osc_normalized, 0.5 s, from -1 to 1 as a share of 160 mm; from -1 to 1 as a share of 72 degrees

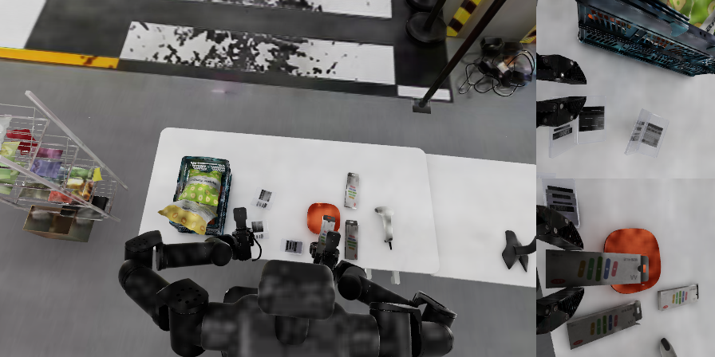R 303 -165 85, 51 -10 -85, -18 -98 1, 54. L 346 170 72, 42 7 -91, 18 -98 1, 19. Camera 36 59 1457, 37 2 -93, 8 -100 1

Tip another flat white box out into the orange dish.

[-0.027, 0.091, -0.054, 0.000, -0.007, -0.006, 0.11, 0.000, 0.000, 0.000, 0.000, 0.000, 0.000, 0.60]
